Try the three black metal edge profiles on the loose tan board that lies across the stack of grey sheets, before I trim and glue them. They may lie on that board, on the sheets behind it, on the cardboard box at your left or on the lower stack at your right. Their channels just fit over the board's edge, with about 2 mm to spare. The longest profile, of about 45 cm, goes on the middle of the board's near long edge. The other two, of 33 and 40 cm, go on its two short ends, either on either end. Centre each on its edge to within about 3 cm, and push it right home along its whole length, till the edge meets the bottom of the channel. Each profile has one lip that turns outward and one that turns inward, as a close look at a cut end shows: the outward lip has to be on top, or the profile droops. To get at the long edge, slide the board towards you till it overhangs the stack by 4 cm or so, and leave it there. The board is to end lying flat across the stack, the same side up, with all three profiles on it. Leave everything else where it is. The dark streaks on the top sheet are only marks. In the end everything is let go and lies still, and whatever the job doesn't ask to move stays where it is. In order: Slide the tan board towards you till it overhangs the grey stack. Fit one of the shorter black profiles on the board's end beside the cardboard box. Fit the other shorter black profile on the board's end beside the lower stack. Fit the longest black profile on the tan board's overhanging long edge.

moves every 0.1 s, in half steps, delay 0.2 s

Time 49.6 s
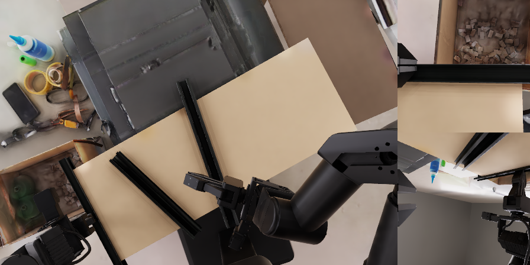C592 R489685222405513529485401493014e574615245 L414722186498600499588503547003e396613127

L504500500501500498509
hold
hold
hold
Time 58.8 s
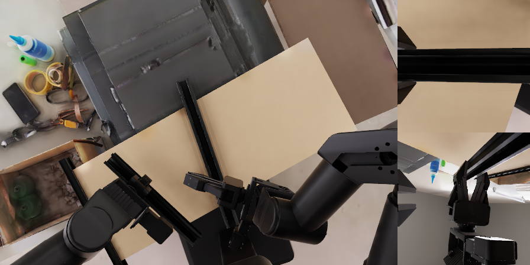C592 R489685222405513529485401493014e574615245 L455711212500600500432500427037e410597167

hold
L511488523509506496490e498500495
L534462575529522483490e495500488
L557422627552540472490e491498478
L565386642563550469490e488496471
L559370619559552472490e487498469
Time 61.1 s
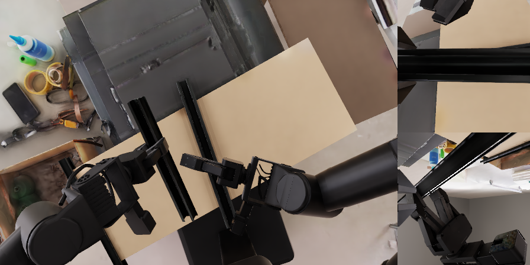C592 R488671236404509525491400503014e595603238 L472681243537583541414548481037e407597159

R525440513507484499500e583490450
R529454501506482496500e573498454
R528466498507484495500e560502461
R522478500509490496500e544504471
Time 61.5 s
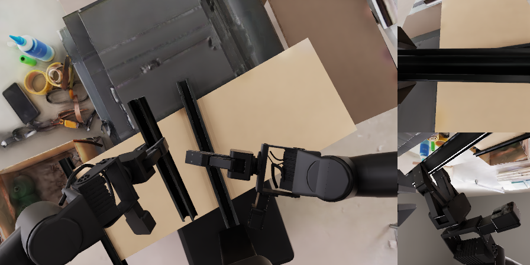C592 R491660237401510512490401500014e612599229 L472681243537583541414548481037e407597159

R515486501505494498500e525504481
R508494502e511502492
R503498504
hold
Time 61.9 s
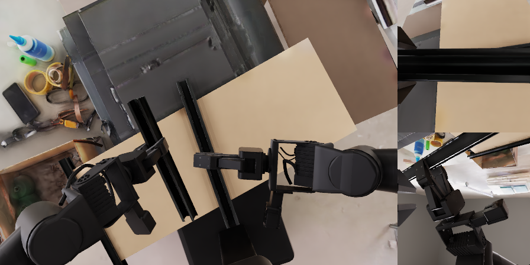C592 R495656237401512505487401495014e620600224 L472681243537583541414548481037e407597159

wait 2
R494514499505496494500e487496507
R478548495516480477500e455486527
R461588489529464461500e414480546
R448608487536456455500e389486556
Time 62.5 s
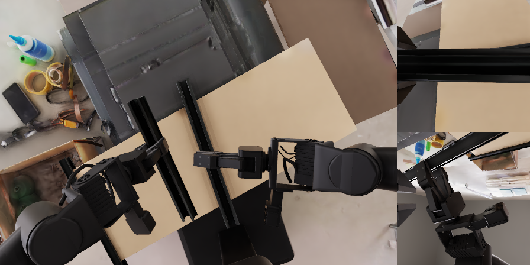C592 R495659237401516502483402491014e617599225 L472681243537583541414548481037e407597159

R449604481532458458500e390498554
R463570484521470472500e421506536
R481530488507486490500e465506516
R493508496
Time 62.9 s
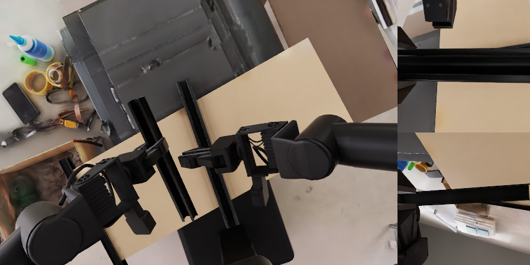C592 R486677234412545483463415462014e600597233 L472681243537583541414548481037e407597159

hold
hold
hold
hold
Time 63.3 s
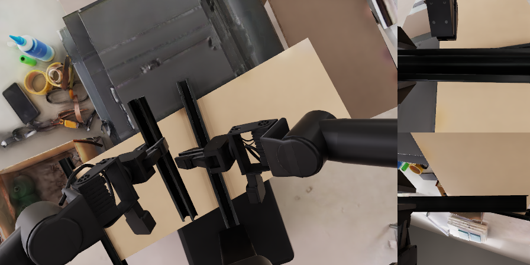C592 R485680233414548481463417459014e596597235 L472681243537583541414548481037e407597159

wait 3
R498502499
R496504500
R495504502
R492504503
R492504503
R493506501
R493504501
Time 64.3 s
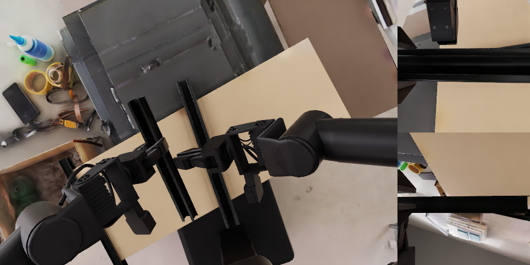C592 R483681233414548480463417459014e595598236 L472681243537583541414548481037e407597159

R493504501
R491504500
R492504498
R492504498
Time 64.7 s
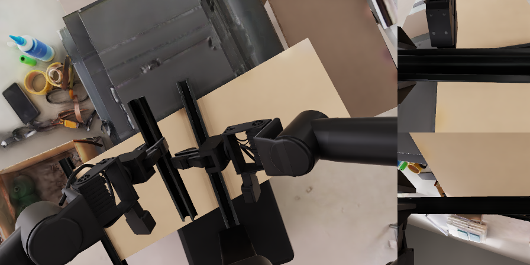C592 R482681233414548480463417459014e593598237 L472681243537583541414548481037e407597159

R494504499
R493506501
R491506500
R494504499
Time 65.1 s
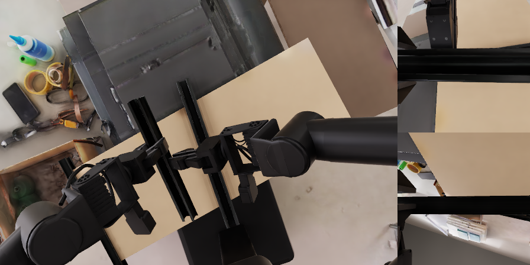C592 R481682233414548480463417459014e592599237 L472681243537583541414548481037e407597159

R496502500
R496502500
R494504499
R500500500
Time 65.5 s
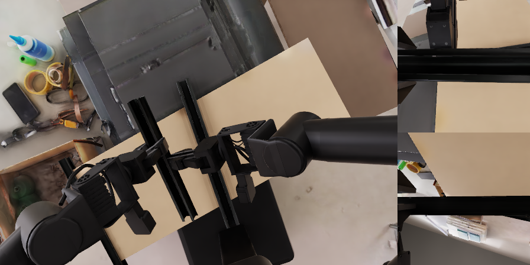C592 R479683233414548480463417459014e591599238 L472681243537583541414548481037e407597159

R500500500
L503498499
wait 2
R500500500500500500486
R500500500500500500486
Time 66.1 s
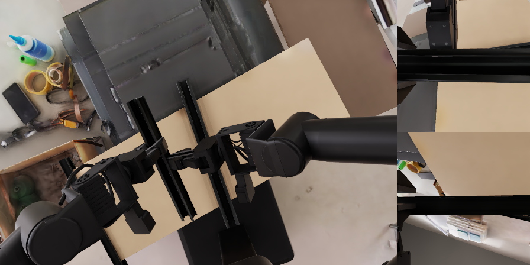C592 R479683233414548480463416459014e590599238 L471681243537583541414548481037e407597159

R500502500500500500492
hold
hold
hold
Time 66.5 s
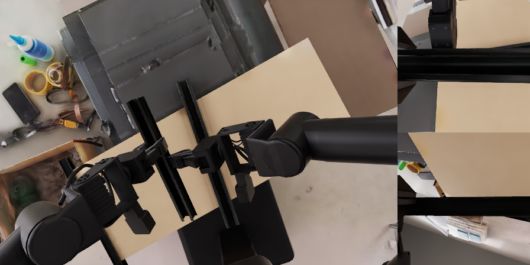C592 R479683233414548481463417459002e590599238 L471681243537583541414548481037e407597159

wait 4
L503498499500500500531
L503498499500500500531
L503498499500500500527
L496504498499498502509
L496504498
L496504498
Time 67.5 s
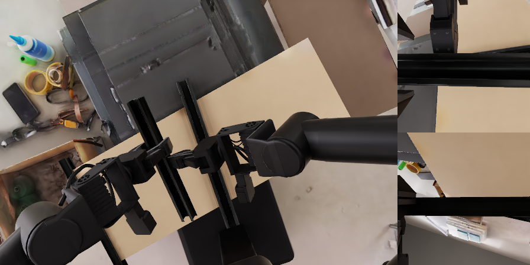C592 R479683233414548480463417459002e590599238 L472680243537583542415548481065e407597159

hold
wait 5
L488476489e491500478
L469432469e481500436
L466416465e477502426
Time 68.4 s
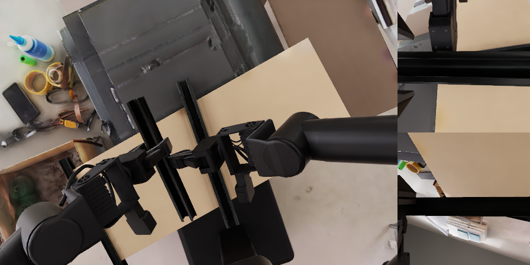C592 R479683233414548480463416459002e590599238 L471680242537583541414547480065e407597158

L481444484e487502455
L496480498
L503496499
hold
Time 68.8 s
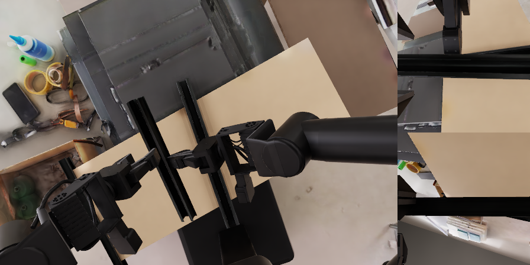C592 R479683233414548480463416459002e590599238 L466669238536583542414548480065e404597149

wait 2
R506504505502500496498e503498499
R522516522504500488498e509498496
R548532547510502476498e519496494
R578544573515504465498e530496490
R607550590518506455498e536494487
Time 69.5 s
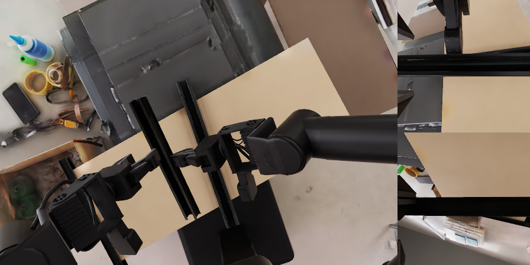C592 R482686235418553481458420458002e591599238 L467669237537583542414548480065e404597149

R638552608523508446498e541496485
R669548619524508438498e545496482
R698538622524510434498e545498482
R720522620525512432498e547500479
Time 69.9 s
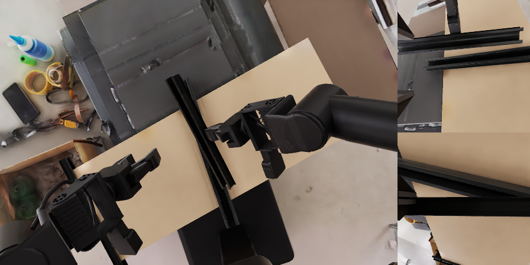C592 R507697252442581492433446449002e598598235 L467669237537583542414548480065e404597148

R736504610522512430498e547502479
R739486594519512431498e544504480
R730472576516512437498e541504480
R708462554513510444498e537504480
